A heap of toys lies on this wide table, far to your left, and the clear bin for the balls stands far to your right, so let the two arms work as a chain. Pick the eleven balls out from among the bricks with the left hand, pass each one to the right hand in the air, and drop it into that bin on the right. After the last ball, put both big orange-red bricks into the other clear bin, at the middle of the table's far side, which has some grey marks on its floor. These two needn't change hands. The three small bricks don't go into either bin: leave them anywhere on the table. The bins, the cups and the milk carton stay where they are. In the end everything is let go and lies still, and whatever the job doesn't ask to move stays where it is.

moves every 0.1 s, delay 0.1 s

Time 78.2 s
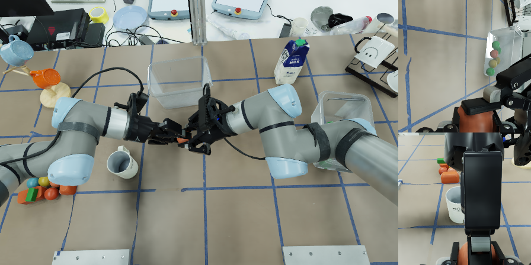C566 R478648310418558497496500600039 L485648311582557503557418502035

hold
hold
L498501500
L498501500499500501517
L498501500499500501517
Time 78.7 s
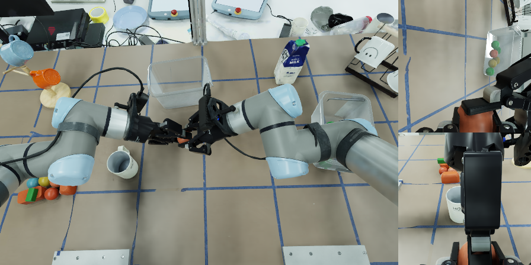C566 R478648310418558497496500600039 L485648310582557503557418502035

L494497500499500501517
L490492500500500501517
R508500500 L478485499500501501512
R514500500 L467478498
R534501501 L446481494504507504500
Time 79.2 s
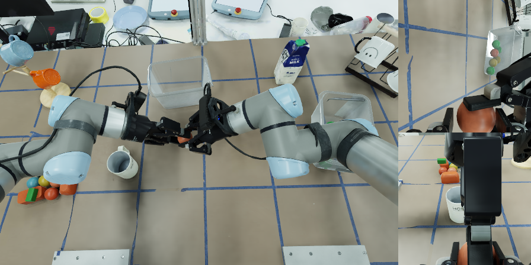C566 R479647310418558497496500600039 L482646310582558502558418502051

R551501502500501498490 L428486490507512507500
R574502505500502494490 L412494486511520510500
R591503507499503489490 L402501483513526513500
R604504509499504483490 L395506481516532516500
R611505510498504479490 L392508479517536518500
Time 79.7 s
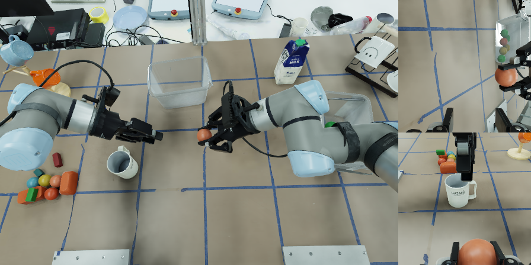C566 R499648312422563498498501600039 L458644307575566494564425484051

R615505511498505475490 L390510479519539520500
R617505512497505473490 L389511479520542522500
R619505513497506470490 L388513480521544523500
R620505513497506469490 L388515480522545524500
R620505513497507468490 L388518481522545524500
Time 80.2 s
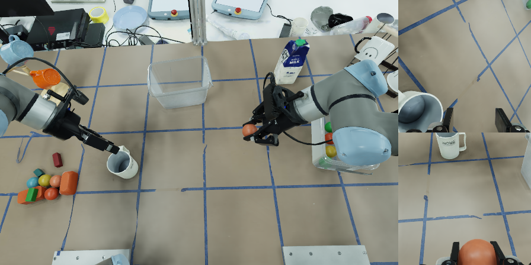C566 R534650316442582501504502600039 L425648301553583482563448442051

R620504514497507467490 L388521482522545524500
R620504514497507467490 L390526482522544524500
R620504514497507468490 L391530482521543524500
R620504514497506470490 L394536482520541522500
R620504514497506471490 L396540483518539521500
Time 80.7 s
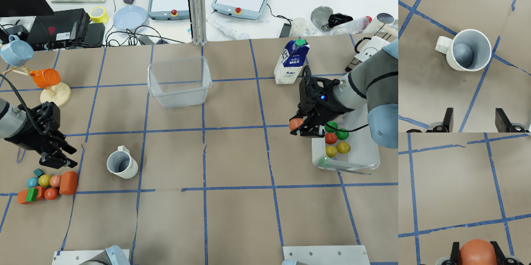C566 R570652321473596501512502599039 L392655296523597487537479409051

R615504514498505475490 L405544484516533519500
R610504514498505478490 L413546485514529516500
R596503512499504483490 L428544486510522513500
R583503510499503487490 L440541488507516509500
R563502508499502492490 L456534490504510506500
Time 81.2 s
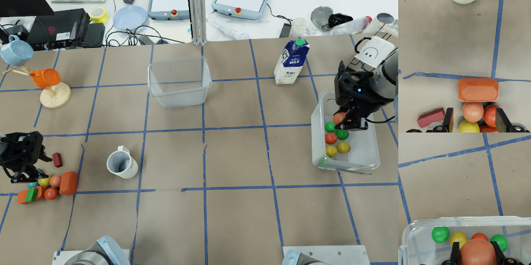C566 R602653325496600500518500598039 L366668292503600498508498400051

R547502506499501495490 L469526493502506504500
R530501504 L480517495501503502500
R517501502 L489511496
R509500501 L494506497
R505500501 L497504498
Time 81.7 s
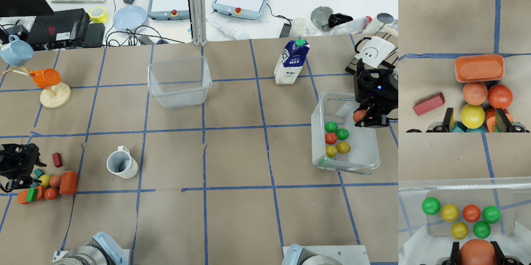C566 R613653327500600499519500598039 L358674291500600500503500400051

R502500501 L498502498
L499501499
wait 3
R500503500 L500506500
R500506500 L501513500
R500514500 L501523500
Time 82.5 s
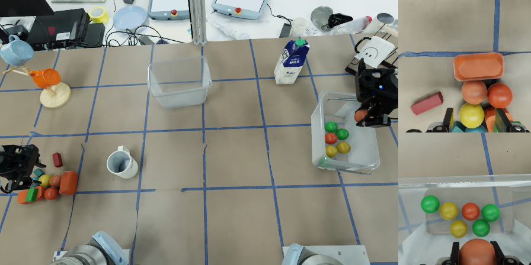C566 R614653327500600500519500598039 L358676290500600500503500400051

R499522500 L501532500
R499532500 L501530500
R499540500 L501527500
R498543500 L501521500
R498543500 L501516500
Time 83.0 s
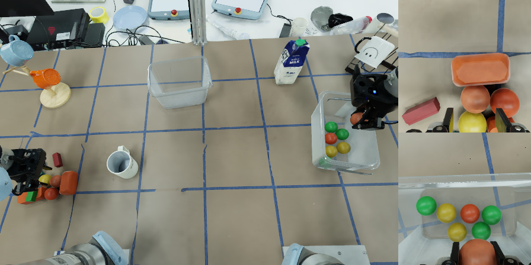C566 R614662327501600500519500598039 L358684290500600500503500400051

R498539500 L501514500
R498534500 L501512500
R498526499 L501511501
R498520499 L500511501
R498513499 L500511501
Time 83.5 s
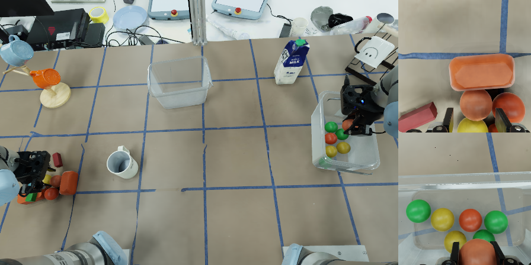C566 R614672328501600500519500598039 L358688290500600500503500400051

R498508499 L501511501
R498504499 L501511501
R499503499 L501511501
R499501499 L501511501
L501511501
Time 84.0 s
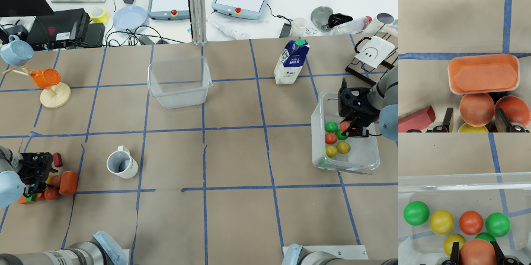C566 R613674328500600500519500598039 L358691290500600500504500400051

L501511501
L501510501
L501510500
L501510500
L501510501
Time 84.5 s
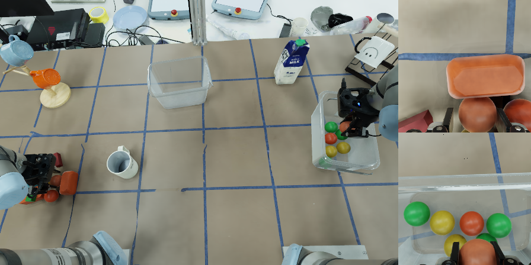C566 R613674327500600499519501598039 L358694290500600500504500400051

L501510501
L501508501
L501505501
L501503501
hold
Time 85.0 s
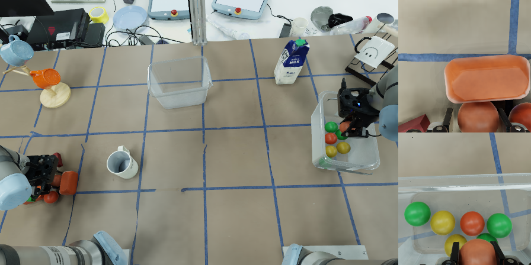C566 R613674327500600499519501598039 L358697290500600500504500400051

hold
hold
hold
R500500500500500500532 L501500501500500500460
R500500500500500500532 L501499500500500500460
R500495500500500500532 L500499500500500500460
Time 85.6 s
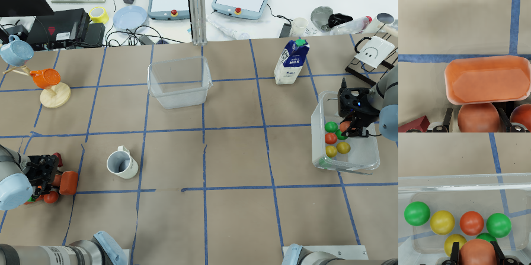C566 R613674327500600499519500598039 L358697290500600500503500400051

R499490500500500500532
R495476499500500500529 L500493500500500500464
R490463498500500501513 L500487500500500500465
R474451496 L499468500501500500465
R459442493501499503500 L499451501501500500465
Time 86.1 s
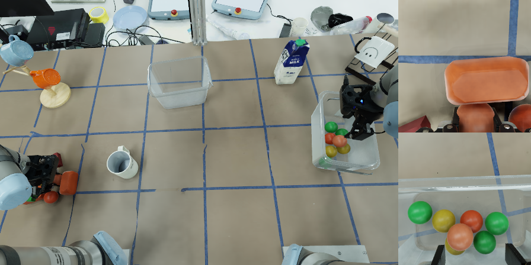C566 R612667327500600500519500598071 L358695290500600500503500400035

R439445491501498507500 L504430501498496498490
R424450488501498512500 L510413502496491495490
R412461486501497516500 L526406504492484492490
R404470485501496520500 L541403506489478489490
R399480484502495523500 L562412509486472486490
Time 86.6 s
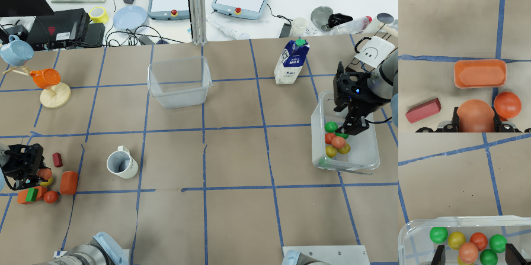C566 R591652324490599501516501599071 L362673291505600496512495401035

R397487484502495526500 L577422512484468483490
R395492484502494528500 L591438514482464481490
R395496483502494529500 L601451516480462480490
R394498483502494530500 L607465517479460479490
R394498483502494531500 L611476519478458478490
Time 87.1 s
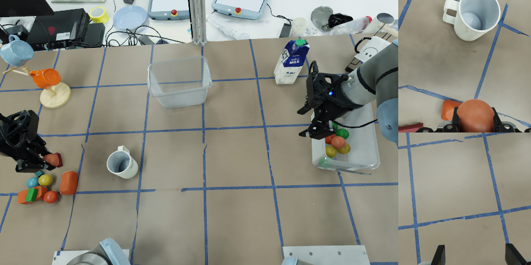C566 R560649320463593502510502599071 L387653295528595485543473414035

R394499483502494531500 L613485519477457477490
R395498483502494530500 L614491520477456477490
R395498484502494529500 L614494521477457477490
R395499484502494528500 L614496521477457477490
R395499485501494526500 L614497520478459478490
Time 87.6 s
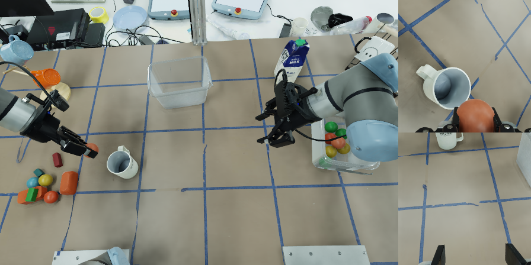C566 R528648315436577501503501600071 L422649302557581484565444448035

R395499486501494525500 L614498520479461478490
R399500488501495521500 L614498518481464480490
R403500490501496518500 L614498517482466481490
R414500492500497512500 L609498513485472484490
R424500493500498508500 L604498510487476486490
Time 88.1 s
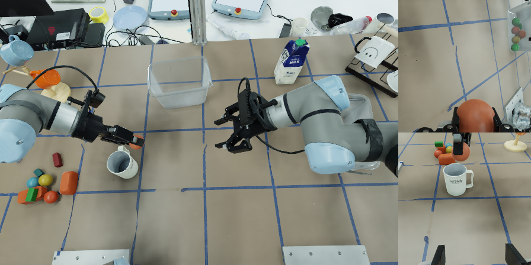C566 R498648313420560498498500600071 L456649308576564496564424488035

R437501494499499504500 L590498505491484490490
R446501496 L578499502494490494490
R459501497 L559499500497495496490
R469501498 L544499500498498498490
R480501498 L528500500
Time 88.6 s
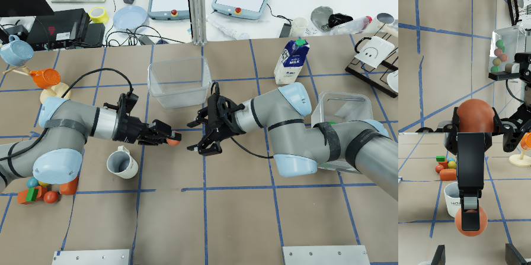C566 R481648311418558497497500600071 L480648310581558502558419502035

R488501499 L517500500
R493501499 L509501500
R496501500 L504500500
hold
hold
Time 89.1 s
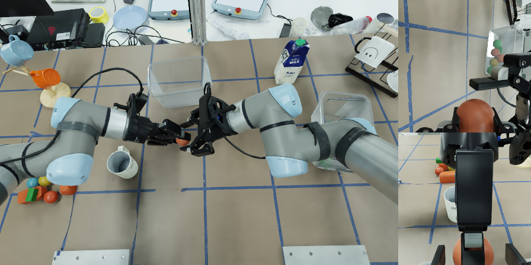C566 R478648311418557497497500600071 L484648310582558502558418502035

hold
hold
hold
R501500498500500500460
R501500496500500500460
R501500497500500500460
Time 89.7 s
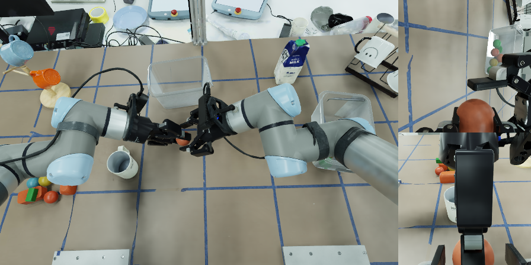C566 R478648311418558497497500600071 L484648310582558502558418502035

R501500497
R500499498500500500460
R500499498500500500460
R500499499501500500464
R500500499501500500464
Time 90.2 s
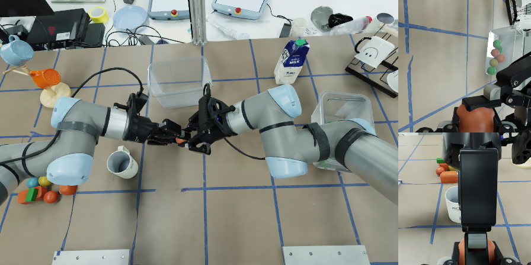C566 R478648310418558497497501600037 L484648310582558502558418502035

R500500500501500500464 L500500499500500500523
R501500500 L500500499500500500523
L496496499500500500523
L492492499500500500523
R507500500 L479484498500499500517
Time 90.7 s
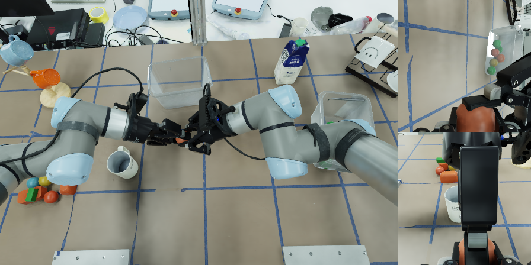C566 R478648310418558497497500600037 L484648310582557502557418502056

R513500500 L467478497500498501500
R533500501 L445481491497493504500
R550500502499500499490 L428486486494488507500
R573501505499501494490 L412495480490481511500
R591502507498503489490 L402503474487476514500
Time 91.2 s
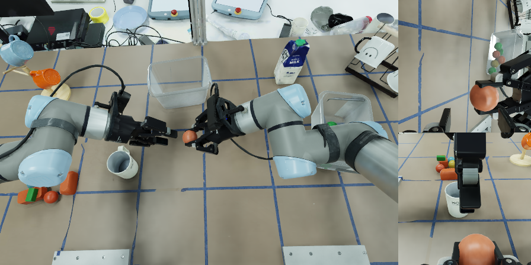C566 R487648311419558498497500600037 L469643308579561505560421509057

R604504509498504483490 L397508471484471517500
R611505510498505479490 L394511469482467519500
R615505512497505475490 L392513468481464520500
R617505513497505473490 L391514468480461522500
R618505513497506470490 L390515467479459523500
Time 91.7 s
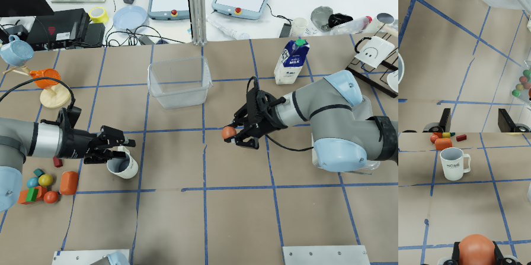C566 R519650315432574500502502600037 L438645299563576517565437542057

R619505514497506469490 L390517467478458523500
R620504514497507468490 L391520467477457524500
R620504514497507467490 L391522467477457524500
R620504515497507467490 L392526467478458523500
R620504515497507468490 L392530467479459523500
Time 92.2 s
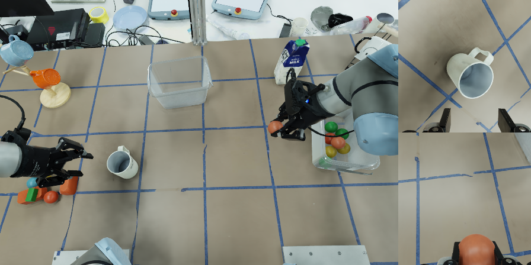C566 R555652319460592502509502600036 L405651290534592518550466580057

R620504515497507470490 L394535468480462522500
R620504515497506471490 L396540468481464521500
R615504515497505475490 L405545471483468518500
R610503514498505478490 L413547473485472515500
R595503512498504483490 L427546477489479512500
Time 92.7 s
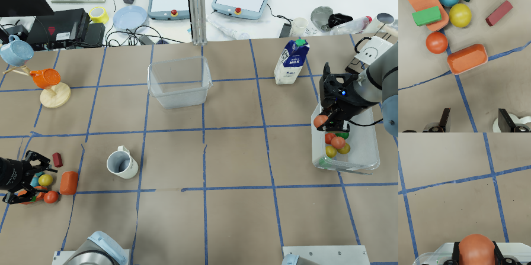C566 R590653324489599501516501599036 L374663280508599506521492598057

R583503511499503488490 L440543480492484509500
R562502508499502492490 L456534485495490506500
R546502506500501496490 L468527489497494503500
R529501504 L480517493498497502500
R518500503 L488511496
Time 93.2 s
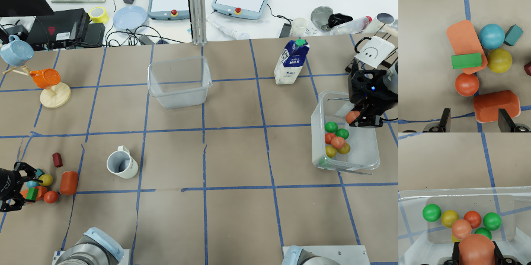C566 R611654327500600500519500598036 L359674276501600500508500600057

R510500502 L493506497
R505500501 L496503498
R502500501 L498502499
hold
hold
